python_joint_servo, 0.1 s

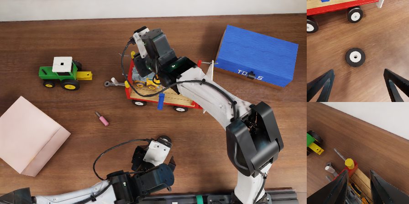R joints 33 114 89 -16 1 0, 470 49 171, 63 40 -66, 53 -85 -1, 35. L joints -73 71 24 -4 -30 -33, 161 1 82, 62 -38 -68, -49 -87 3, 81. Camera 23 28 898, 36 -2 -93, -4 -100 0
right.servo_j([0.579, 1.984, 1.548, -0.283, 0.015, 0.005])
right.gripper.move(0.035)
left.servo_j([-1.279, 1.247, 0.425, -0.071, -0.515, -0.578])
left.gripper.move(0.081)

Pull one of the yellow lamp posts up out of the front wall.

right.servo_j([0.593, 2.047, 1.611, -0.264, 0.012, 0.000])
right.gripper.move(0.036)
left.servo_j([-1.280, 1.259, 0.412, -0.075, -0.530, -0.581])
left.gripper.move(0.080)
